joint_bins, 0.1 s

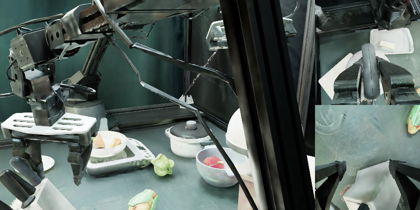R joints 21 17 -1 -11 68 62, -132 -37 115, 13 14 -98, 80 -59 2, 63. L joints 25 36 -50 -27 61 36, 190 -160 282, -10 -76 -64, -99 14 -1, 16. Camera -171 -589 405, 36 89 -29, 93 -37 0

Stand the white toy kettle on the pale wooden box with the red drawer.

128 128 128 128 128 128 255 130 130 127 130 126 126 0
